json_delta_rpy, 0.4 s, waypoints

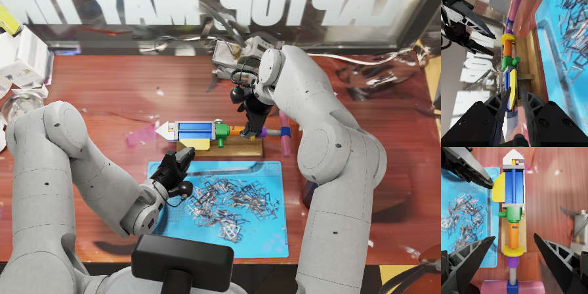R 529 -26 134, -6 32 -94, 98 17 -1, 80. L 439 97 90, 88 -34 -33, -36 -5 -93, 22. Camera 0 -62 1121, 41 7 -91, 17 -98 0

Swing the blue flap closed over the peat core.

{"right": {"position": {"x": 0.1, "y": -0.1, "z": 0.1}}, "left": {"position": {"x": 15.5, "y": -7.0, "z": 3.6}, "rotation": {"roll": -0.5, "pitch": 1.6, "yaw": 0.6}, "grip": 0.26}}
